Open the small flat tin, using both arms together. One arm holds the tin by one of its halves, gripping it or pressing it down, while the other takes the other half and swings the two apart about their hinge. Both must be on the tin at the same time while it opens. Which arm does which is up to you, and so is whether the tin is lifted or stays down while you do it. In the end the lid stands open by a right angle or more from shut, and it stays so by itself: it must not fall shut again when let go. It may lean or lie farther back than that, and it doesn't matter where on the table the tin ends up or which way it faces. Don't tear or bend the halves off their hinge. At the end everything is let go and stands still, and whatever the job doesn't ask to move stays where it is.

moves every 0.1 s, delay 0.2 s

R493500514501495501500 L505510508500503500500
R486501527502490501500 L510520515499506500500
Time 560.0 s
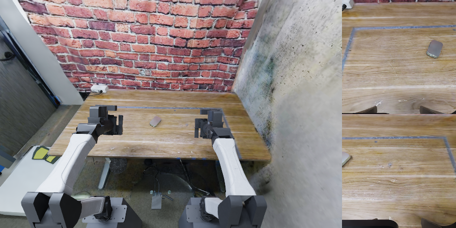C545 R550656365499568573600500501074 L427654366503568574600499497072

R486502529502489501500 L510523515498506500500
R480510534501485501500 L515532518497508499500
R476515535500482501500 L518540518496510499500
R475514534500481501500 L518540517496510499500
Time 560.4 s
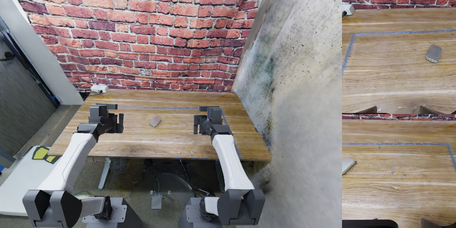C545 R548655372494565576600502506074 L428654371505564577600499494072

R473515537501480502500 L520542518497510499500
R471516537502479502500 L523541520498511499500
R471516536503479502500 L523541519499511499500
R469519536503478502500 L524543518499512499500
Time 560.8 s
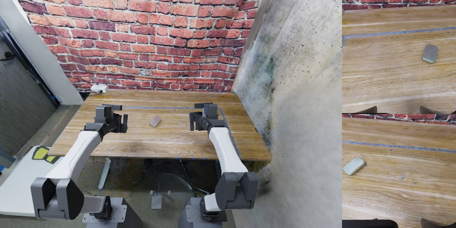C545 R542657382481564574598504522074 L432661377511563577599499487072

R468520536503478502500 L524544517499512498500
R472518531503481501500 L521540513499511499500
R471520530504480502500 L523541512499511499500
R470523530504479502500 L524543511500512499500
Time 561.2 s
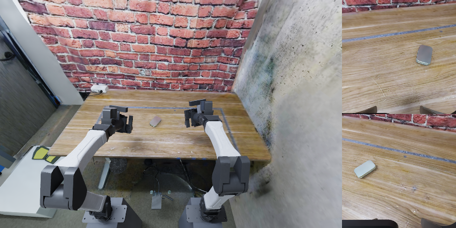C545 R534661393467561572592506538074 L438668383519561577597498478072

R470523531504479502500 L524544510499512499500
R468528531505478502500 L525547509499513499500
R466530529505477502500 L526547508499513499500
R469528525505480502500 L524543506500512499500
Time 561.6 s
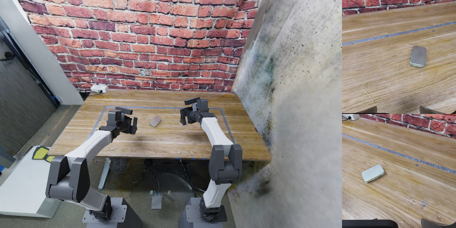C545 R526667403452556567583506555074 L444677389527558577595498468072

R468530524505480502500 L526543505500512499500
R467531524506479503500 L527544505501512499500
R470529521506481502500 L524541503500511499500
R470533519506481503500 L525536509501510499500
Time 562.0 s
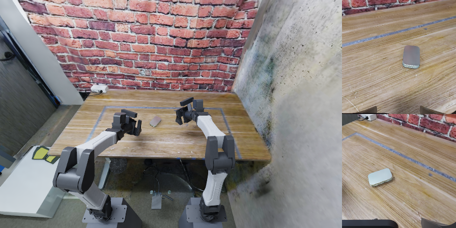C545 R519672410441551562574506567074 L449683392534554577592499460072

R468536518506480503500 L525528516503510498500
R469535518506481503500 L525523519504509498500
R467539517505482502500 L524519523504507498500
R468539514504484502500 L522512525504504497500
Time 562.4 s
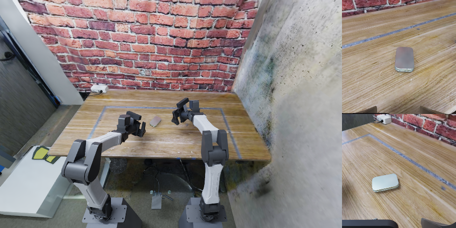C545 R511679416430545555563504578074 L455690397541552575588499453072

R470536513504486502500 L519510524503503497500
R474534510503488502500 L516512519501502498500
R480531508502492501500 L513515514
R484528508500495501500 L511518509497500498500
